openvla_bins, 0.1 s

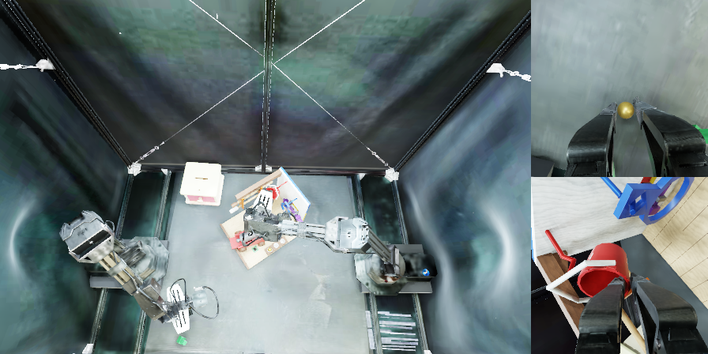R 15 85 1154, 32 -29 90, -26 89 38, 4. L -277 471 1093, 21 34 92, 35 85 -40, 15. Camera 1248, 2 -44 -90

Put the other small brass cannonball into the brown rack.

130 128 131 128 128 128 0 128 128 128 128 128 128 0
